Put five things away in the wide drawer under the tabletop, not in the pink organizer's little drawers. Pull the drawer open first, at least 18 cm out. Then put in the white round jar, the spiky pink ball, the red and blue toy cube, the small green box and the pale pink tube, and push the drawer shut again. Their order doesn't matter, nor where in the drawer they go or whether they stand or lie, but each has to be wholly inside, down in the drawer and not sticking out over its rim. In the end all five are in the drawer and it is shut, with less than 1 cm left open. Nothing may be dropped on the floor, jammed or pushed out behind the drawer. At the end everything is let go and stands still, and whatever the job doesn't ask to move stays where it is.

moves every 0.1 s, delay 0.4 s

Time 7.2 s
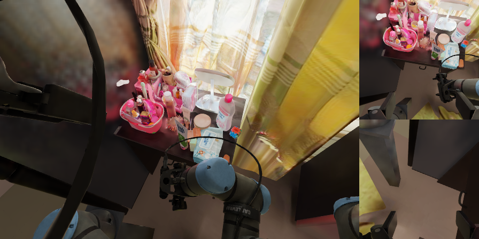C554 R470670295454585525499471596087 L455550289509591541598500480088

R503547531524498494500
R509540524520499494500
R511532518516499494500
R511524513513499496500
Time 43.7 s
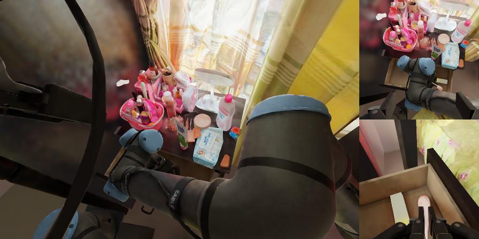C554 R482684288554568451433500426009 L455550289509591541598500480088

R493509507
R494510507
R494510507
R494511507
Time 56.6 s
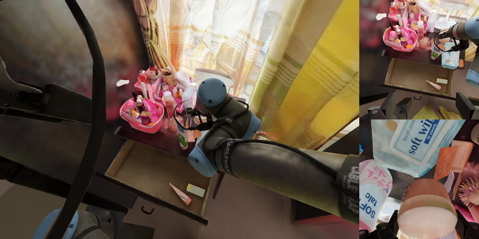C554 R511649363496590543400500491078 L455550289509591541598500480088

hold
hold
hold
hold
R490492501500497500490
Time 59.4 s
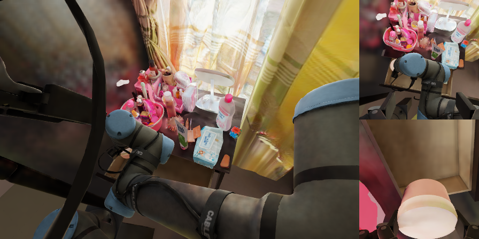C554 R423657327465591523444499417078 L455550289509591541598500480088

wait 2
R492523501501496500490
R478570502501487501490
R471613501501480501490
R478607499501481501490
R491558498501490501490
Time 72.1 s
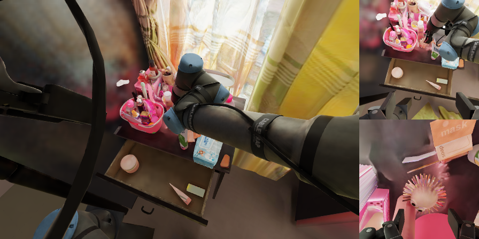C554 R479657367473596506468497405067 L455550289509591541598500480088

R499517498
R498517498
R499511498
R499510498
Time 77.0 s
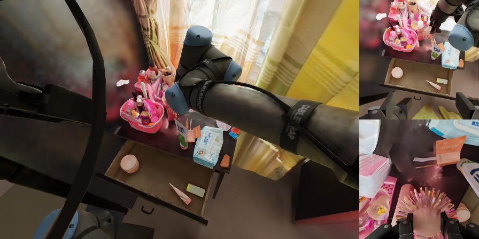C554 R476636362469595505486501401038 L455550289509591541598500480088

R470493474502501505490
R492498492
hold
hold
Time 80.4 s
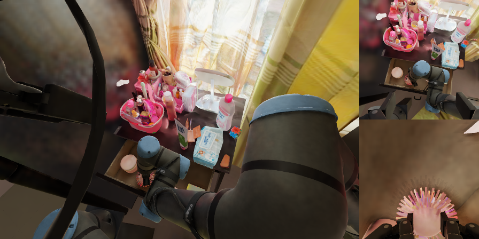C554 R438700309473596496514500401038 L455550289509591541598500480088

R500500500500500501517
R500500500500500500514
hold
hold
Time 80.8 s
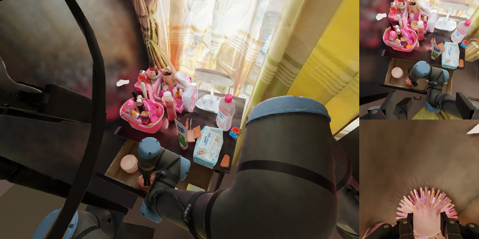C554 R438702309473596496515500401041 L455550289509591541598500480088

hold
hold
hold
hold
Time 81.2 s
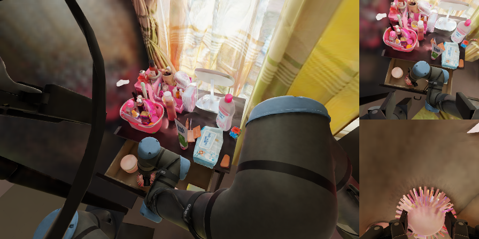C554 R438702309473596495515499401055 L455550289509591541598500480088

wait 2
R500495500
R500489500
R500484500
R500483500
R500483500
R500483500
R500483500
R500483500
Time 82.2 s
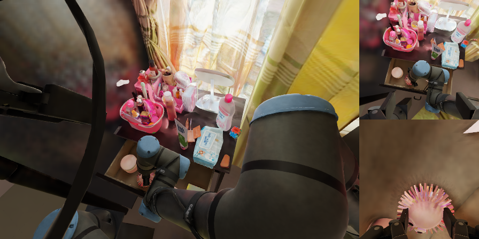C554 R438698309473596496515499401055 L455550289509591541598500480088

R500488500
R500494500
hold
hold
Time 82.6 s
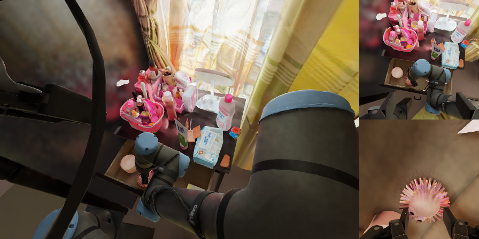C554 R438692309473596495515499401055 L455550289509591541598500480088

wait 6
R506493500499501500500
R523475499496502500500
R548451496492504500500
R572431491489505500500
R589422483486506500500
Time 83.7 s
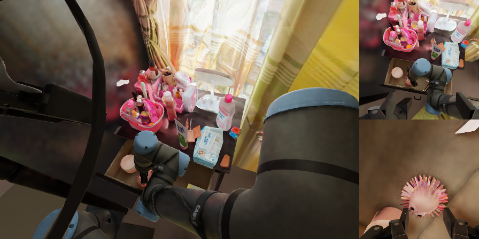C554 R438690309473596496515499401055 L455550289509591541598500480088

R598423474485507501500
R598431467485508502500
R589444464486507502500
R571459467489506501500
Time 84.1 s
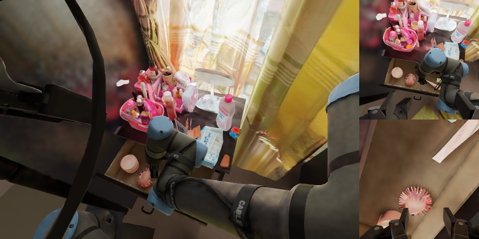C554 R461668306473595485509487401055 L455550289509591541598500480088

R545476477493504501500
R519490490497502501500
R504499498
hold
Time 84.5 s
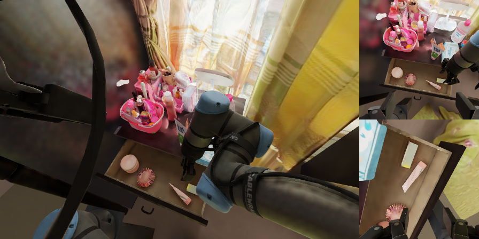C554 R494646293469590471500469405055 L455550289509591541598500480088

hold
hold
R521506521502508497500
R570516564506525491500
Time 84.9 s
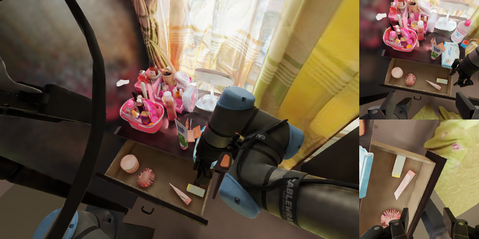C554 R499644291468589469499467406055 L455550289509591541598500480088

R619524595510541486500
R590517567508531490500
R565510539505521493500
R525503513502508497500
R520502510501506498500
hold
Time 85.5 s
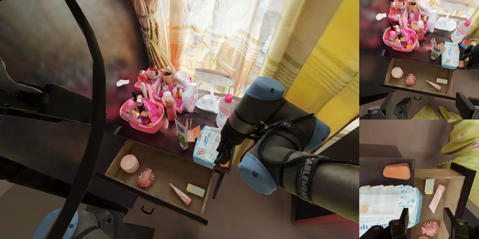C554 R531650316472595489460478411055 L455550289509591541598500480088

hold
hold
hold
R506507519503504498500
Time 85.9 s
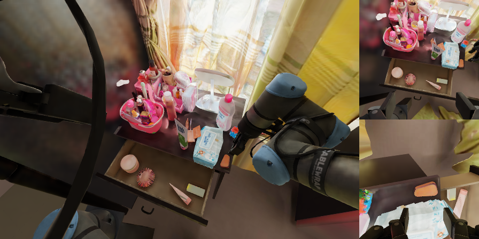C554 R537651319474596493454481413055 L455550289509591541598500480088

R523522559509513493500
R542535594514522488500
R543533585512521489500
R525518545506512494500
R507505512502503499500
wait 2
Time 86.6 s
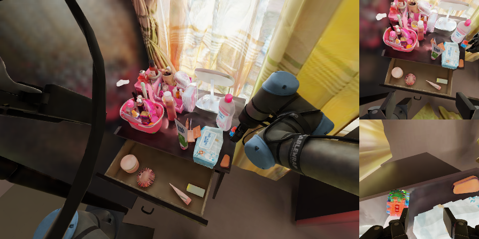C554 R549661344485598510435498424055 L455550289509591541598500480088

hold
hold
R499505500500500500510
R498509500500500500510
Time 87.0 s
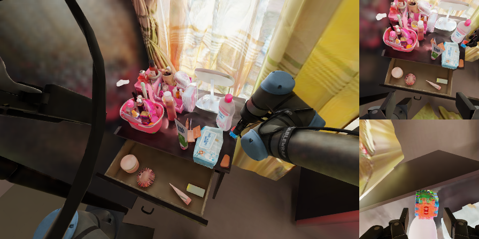C554 R550662347486598512434500425055 L455550289509591541598500480088

R497514500500500500510
R497514500
R498511500
R499510501
R498510501
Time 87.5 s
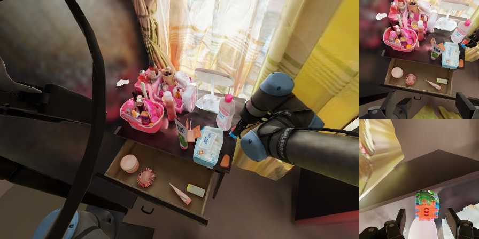C554 R550665348486598513434500425065 L455550289509591541598500480088

R498511501
R499508500
R499506500
R499506500
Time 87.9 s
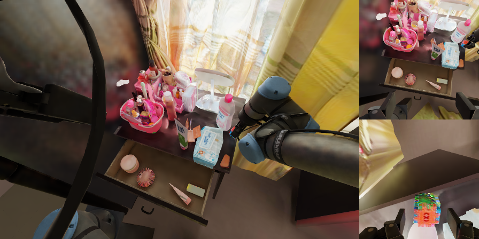C554 R549668348486598513434500425065 L455550289509591541598500480088

R499505500500500500460
R499503500500500500460
R500501500499500499460
R500501500499500499460
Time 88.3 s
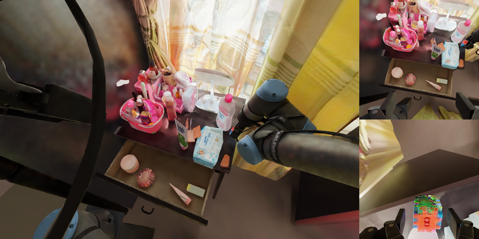C554 R549671348486598513434500425065 L455550289509591541598500480088

R500501500500500500460
R499501500500500500460
R499502499500500500460
hold
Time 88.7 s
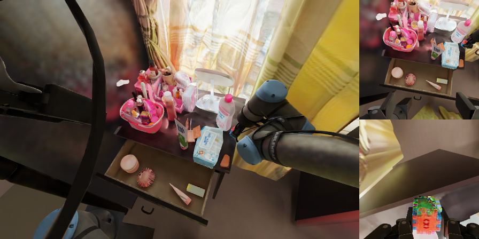C554 R549671348486598512433500425040 L455550289509591541598500480088

hold
hold
hold
R500497499
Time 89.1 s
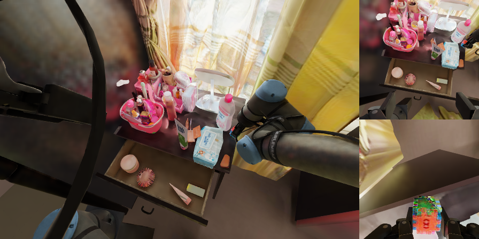C554 R549671348486598513434500425040 L455550289509591541598500480088

R500493499
R500489500
R499487502
R499487502
R500487501
R500491501
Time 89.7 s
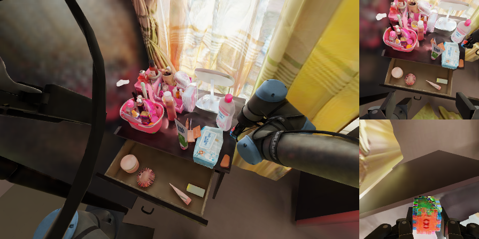C554 R549669348487598512434500425040 L455550289509591541598500480088

R500495501
R499498501
R499498501
R499498501
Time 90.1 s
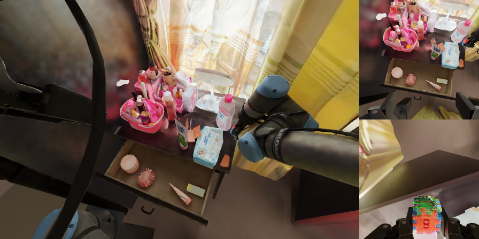C554 R549666348486598512434500425040 L455550289509591541598500480088

R500498501
R500498501
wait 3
R493492488
R480477459
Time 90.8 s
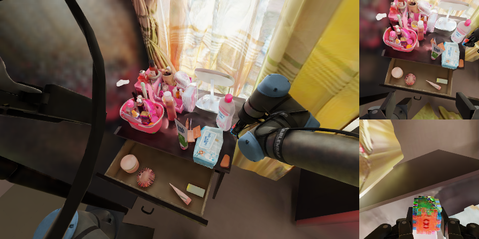C554 R549665348486598512434500425040 L455550289509591541598500480088

R471467432
R477471436
R489486466
R498497491
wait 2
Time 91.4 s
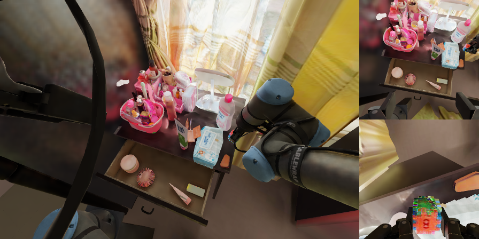C554 R541656330486598512434500425040 L455550289509591541598500480088

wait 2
R489500497
R462496489
R426492475
R401488461
R396487449
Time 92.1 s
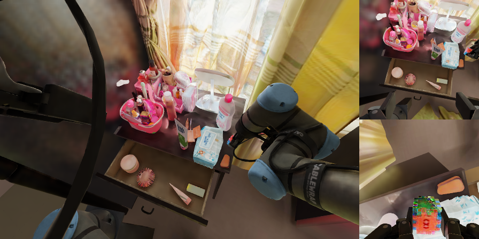C554 R540655327486598512433500425040 L455550289509591541598500480088

R410488448
R440492460
R473496480
R493498495
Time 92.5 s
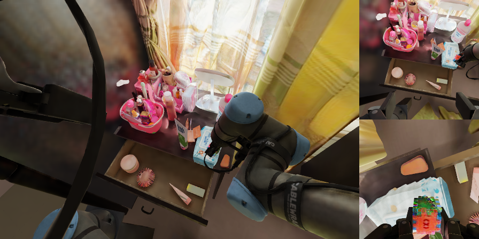C554 R509651315486598512433500425040 L455550289509591541598500480088

hold
hold
hold
hold
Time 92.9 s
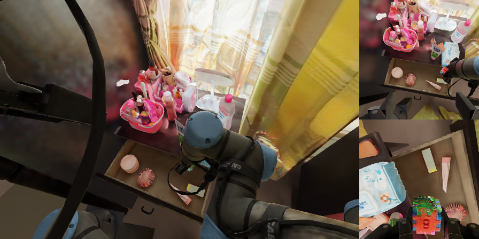C554 R494649305487598512433500425040 L455550289509591541598500480088

R494505501500499500490
R478519504500495500490
R457539508500490500490
R441560509500485500490
R436577508500483500490
R438587505500482500490
R447587502500484500490
